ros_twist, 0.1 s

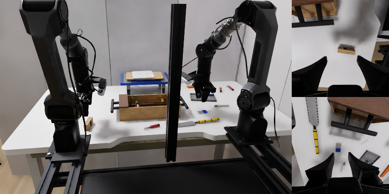R 254 -227 73, 4 -4 -100, 97 24 3, 40. L 194 274 82, 5 -3 -100, -100 3 -5, 87. Camera -617 126 475, 91 -10 -40, -11 -99 0

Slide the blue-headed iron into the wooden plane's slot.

right_twist: {linear: {x: -0.001, y: -0.020, z: -0.002}, angular: {x: 0.03, y: 0.02, z: -0.09}}
right_gripper: {position: 0.041}
left_twist: {linear: {x: -0.005, y: -0.002, z: -0.003}, angular: {x: 0.00, y: 0.01, z: -0.10}}
left_gripper: {position: 0.088}
